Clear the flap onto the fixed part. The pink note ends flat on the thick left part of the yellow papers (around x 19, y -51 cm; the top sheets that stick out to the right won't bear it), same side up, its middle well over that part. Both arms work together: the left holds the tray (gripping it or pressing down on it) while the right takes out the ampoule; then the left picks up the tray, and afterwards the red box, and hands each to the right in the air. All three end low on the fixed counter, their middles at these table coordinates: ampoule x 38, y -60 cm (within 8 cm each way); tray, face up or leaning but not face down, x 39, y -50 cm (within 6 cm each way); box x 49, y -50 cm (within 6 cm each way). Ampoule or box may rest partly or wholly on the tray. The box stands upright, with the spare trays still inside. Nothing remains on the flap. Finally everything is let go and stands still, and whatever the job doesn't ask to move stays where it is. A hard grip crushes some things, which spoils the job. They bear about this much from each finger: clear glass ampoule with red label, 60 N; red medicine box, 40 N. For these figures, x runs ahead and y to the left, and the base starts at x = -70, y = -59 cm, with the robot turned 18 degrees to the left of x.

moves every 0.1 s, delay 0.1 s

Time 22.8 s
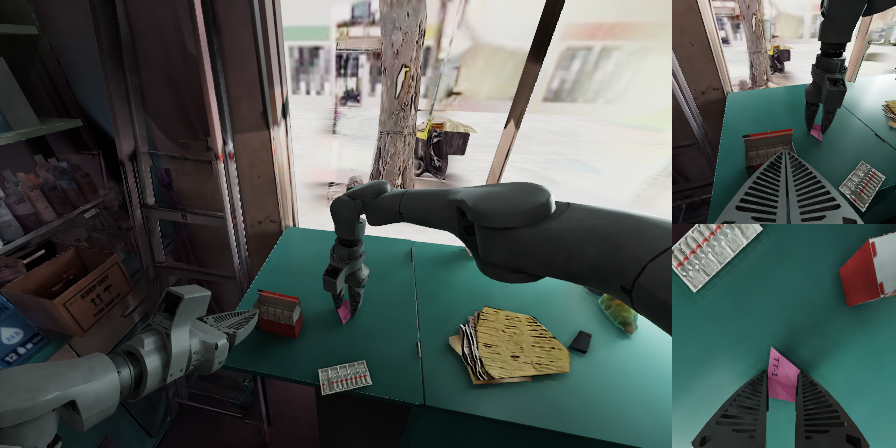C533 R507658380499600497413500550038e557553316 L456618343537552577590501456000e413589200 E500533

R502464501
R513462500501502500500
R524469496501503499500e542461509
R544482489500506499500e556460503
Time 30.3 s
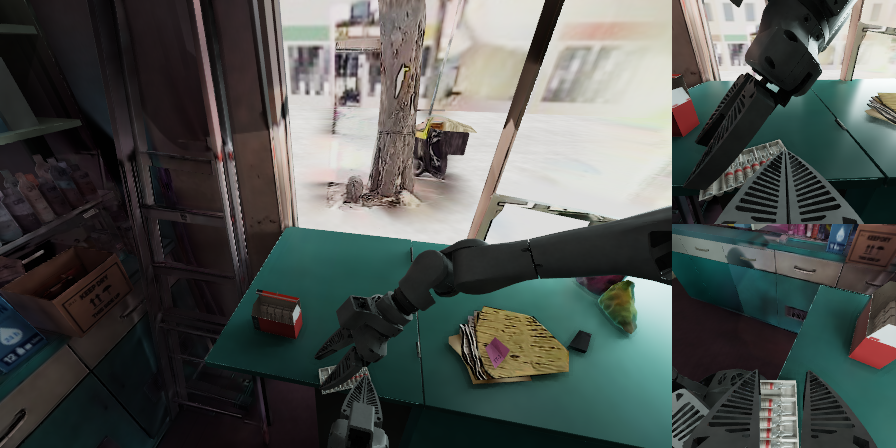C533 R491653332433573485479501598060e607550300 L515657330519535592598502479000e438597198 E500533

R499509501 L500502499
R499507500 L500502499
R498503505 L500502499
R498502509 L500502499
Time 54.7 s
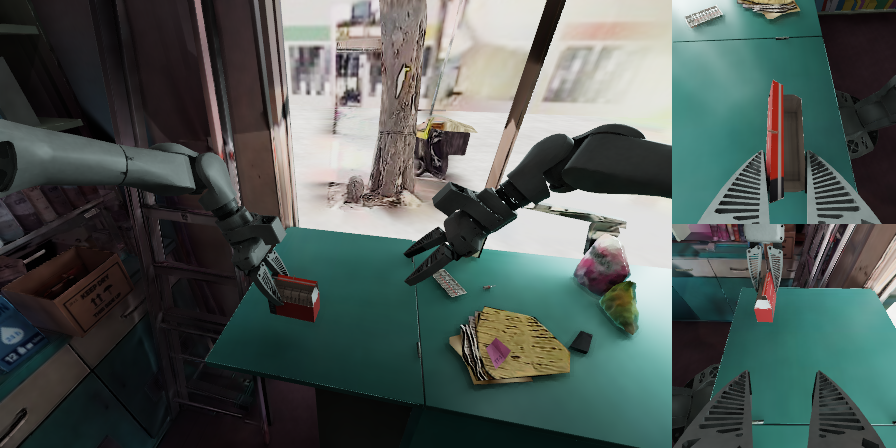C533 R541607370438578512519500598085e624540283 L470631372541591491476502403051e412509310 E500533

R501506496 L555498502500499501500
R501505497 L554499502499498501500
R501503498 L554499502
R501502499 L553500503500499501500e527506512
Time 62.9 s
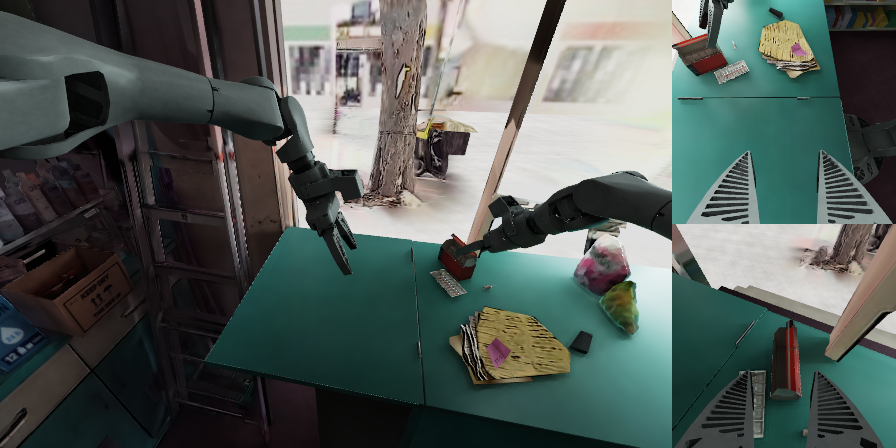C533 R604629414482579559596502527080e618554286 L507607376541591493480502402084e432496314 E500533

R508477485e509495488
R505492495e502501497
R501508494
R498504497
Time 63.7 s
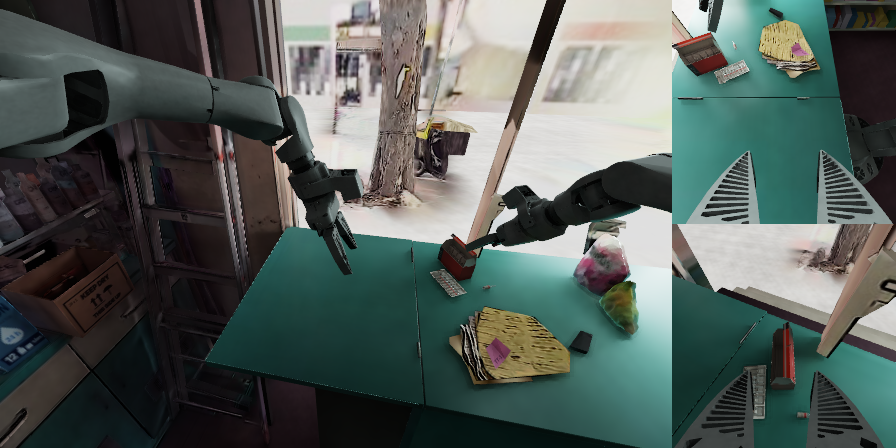C533 R606623410483578560596501526080e622551282 L507607376541591493480502402084e432496314 E500533

hold
hold
hold
hold
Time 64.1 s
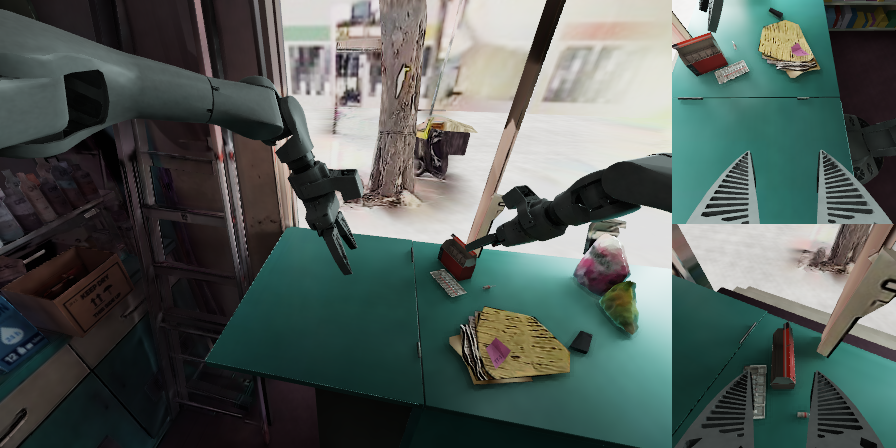C533 R606623410483579559596501526080e622551282 L507607376541591493480502402084e432496314 E500533

hold
hold
hold
hold
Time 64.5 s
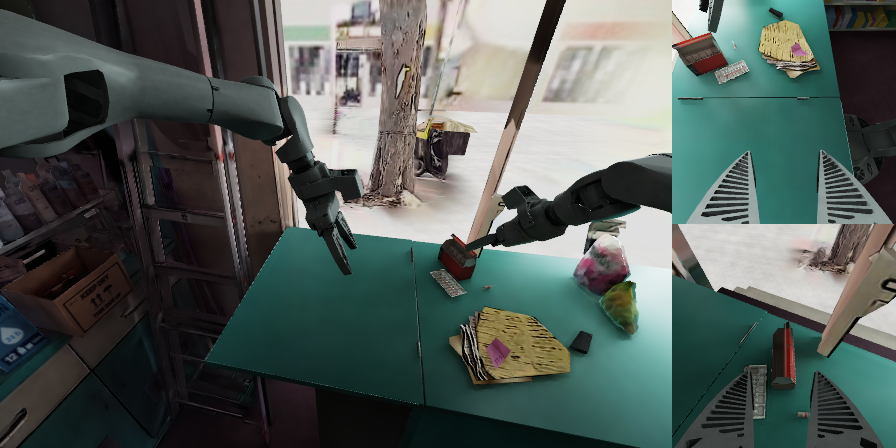C533 R606623410483579559596501526080e622551282 L507607376541591493480502402084e432496314 E500533

hold
hold
hold
hold
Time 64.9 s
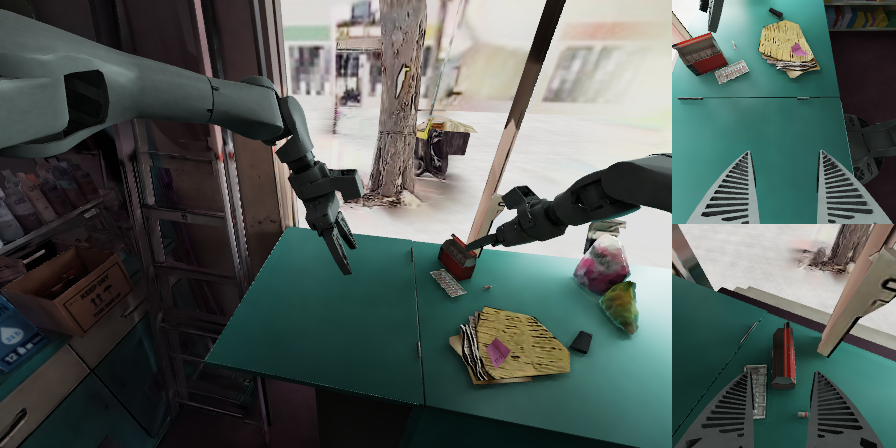C533 R606623410483579559596501526080e622552282 L507607376541591493480502402084e432496314 E500533

done
